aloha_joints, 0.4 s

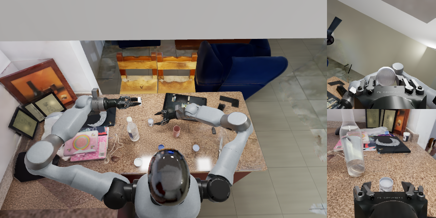R joints -149 -60 82 81 82 10 -33, 538 66 86, 9 87 -48, 100 -8 4, 74. L joints 98 28 -50 -92 -123 13 74, 442 136 449, 3 -100 5, -88 -1 47, 46. Camera -150 23 1272, 55 -2 -84, -3 -100 0
[1.716, 0.494, -0.869, -1.613, -2.153, 0.224, 1.299, 0.45, -2.603, -1.055, 1.431, 1.418, 1.433, 0.183, -0.575, 0.73]

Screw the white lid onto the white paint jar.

[1.716, 0.494, -0.869, -1.613, -2.153, 0.224, 1.299, 0.02, -2.614, -1.073, 1.408, 1.402, 1.461, 0.160, -0.570, 0.73]
